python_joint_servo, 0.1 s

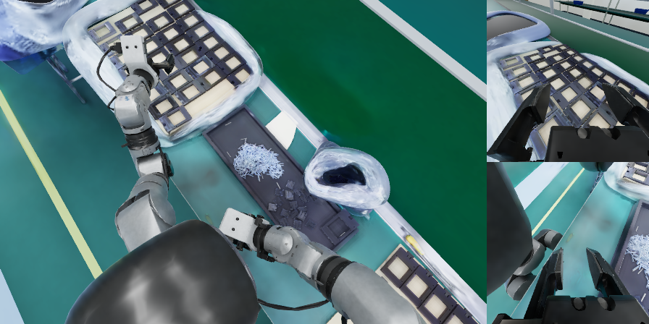R joints -124 -34 127 -32 77 -12 11, 105 69 86, -38 62 -69, 85 52 1, 34. L joints -21 43 69 -12 -6 74 -12, 207 522 140, 62 71 -35, 77 -63 9, 78. Camera 107 16 663, 19 25 -95, 80 -61 0
right.servo_j([-2.170, -0.586, 2.220, -0.552, 1.349, -0.218, 0.199])
right.gripper.move(0.034)
left.servo_j([-0.361, 0.749, 1.211, -0.213, -0.108, 1.295, -0.208])
left.gripper.move(0.078)

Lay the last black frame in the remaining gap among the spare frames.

right.gripper.move(0.035)
left.servo_j([-0.183, 0.728, 1.245, -0.374, -0.167, 1.297, -0.471])
left.gripper.move(0.079)
